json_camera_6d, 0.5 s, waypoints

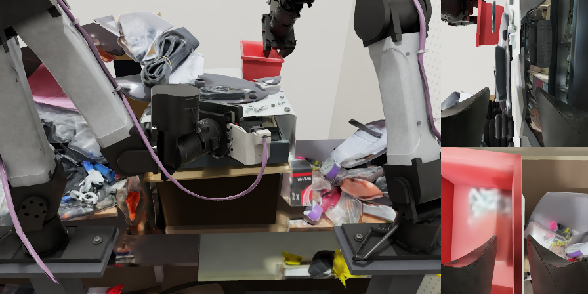R 150 -258 900, -7 22 97, 100 1 7, 34. L 8 -60 648, 61 -32 72, 4 92 38, 53. Camera 1584, -1 -87 -50
{"right": {"position": [0.150, -0.258, 0.900], "rotation": [-0.005, -0.976, 0.219, 0.997, 0.011, 0.071], "gripper": 0.034}, "left": {"position": [0.008, -0.060, 0.648], "rotation": [0.790, 0.202, -0.578, 0.042, 0.924, 0.380], "gripper": 0.053}}

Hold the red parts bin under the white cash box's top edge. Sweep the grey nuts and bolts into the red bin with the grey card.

{"right": {"position": [0.150, -0.268, 0.905], "rotation": [-0.016, -0.979, 0.201, 0.995, 0.004, 0.100], "gripper": 0.000}, "left": {"position": [0.008, -0.060, 0.647], "rotation": [0.791, 0.205, -0.577, 0.039, 0.924, 0.382], "gripper": 0.000}}
